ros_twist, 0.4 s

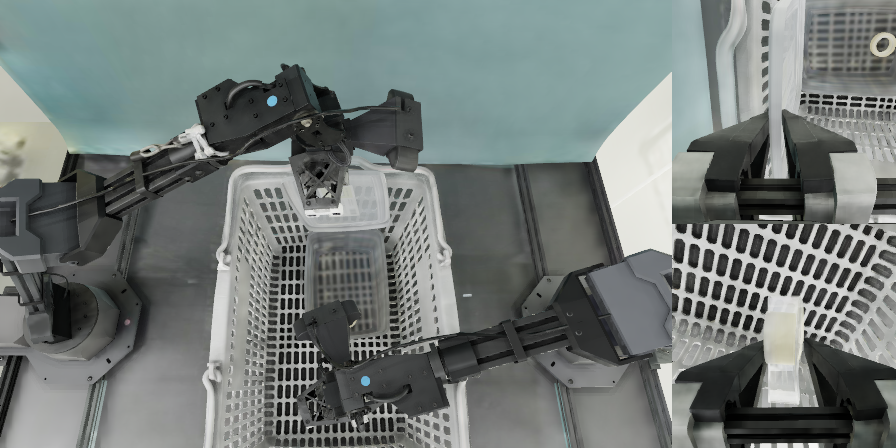R -120 -30 118, 1 -4 -100, 37 -93 4, 21. L 158 7 320, 17 -15 -97, -99 -3 -16, 4. Camera -142 8 840, 40 -2 -92, 0 -100 2

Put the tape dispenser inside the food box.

right_twist: {linear: {x: 0.087, y: 0.006, z: 0.021}, angular: {x: 0.01, y: 0.01, z: 0.68}}
right_gripper: {position: 0.014}
left_twist: {linear: {x: 0.000, y: 0.000, z: 0.000}, angular: {x: 0.00, y: 0.00, z: 0.00}}
left_gripper: {position: 0.000}
